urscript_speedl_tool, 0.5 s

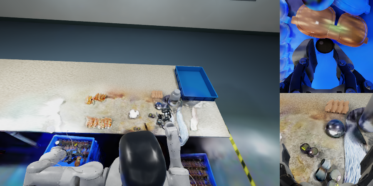R 254 977 604, -14 27 95, 99 0 14, 126. L -582 1261 241, 20 98 6, 28 0 -96, 30. Camera 1363, 2 76 65, 100 -3 0

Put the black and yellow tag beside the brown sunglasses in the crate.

speedl(in_tool([0.000, 0.000, 0.000, 0.00, 0.00, 0.00]), a=5) # right
rq_move(0) # right
speedl(in_tool([0.000, 0.000, 0.005, 0.00, 0.00, 0.00]), a=5) # left
rq_move(199) # left
